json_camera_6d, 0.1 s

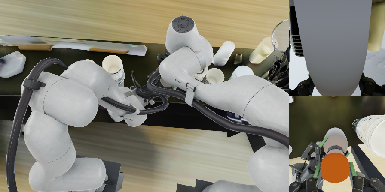R 121 -115 1053, 1 31 95, 97 24 -9, 56. L 132 -91 1154, 82 -53 22, -57 -78 26, 79. Camera 1539, 0 -31 -95
{"right": {"position": [0.121, -0.115, 1.053], "rotation": [0.257, -0.921, 0.294, 0.966, 0.242, -0.086], "gripper": 0.056}, "left": {"position": [0.132, -0.091, 1.154], "rotation": [-0.040, 0.338, 0.940, -0.574, -0.778, 0.255], "gripper": 0.079}}

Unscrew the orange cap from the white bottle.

{"right": {"position": [0.121, -0.115, 1.053], "rotation": [0.257, -0.921, 0.294, 0.967, 0.242, -0.085], "gripper": 0.016}, "left": {"position": [0.132, -0.090, 1.154], "rotation": [-0.040, 0.338, 0.940, -0.574, -0.778, 0.255], "gripper": 0.044}}
